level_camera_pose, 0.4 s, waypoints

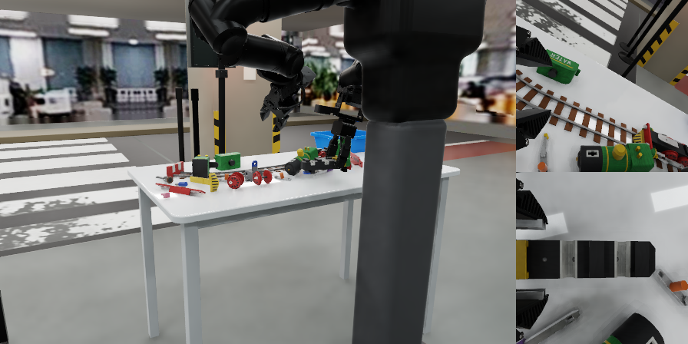R 268 291 1330, -26 96 -6, -24 0 97, 73. L 47 132 1290, -15 52 84, 69 67 -29, 46. Camera 344, 0 23 97, 100 0 0
R567573583474596494476500597073 L512533573485552584569567471046

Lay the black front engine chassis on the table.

R567573582474596494477500597032 L512535571485553583570565471046
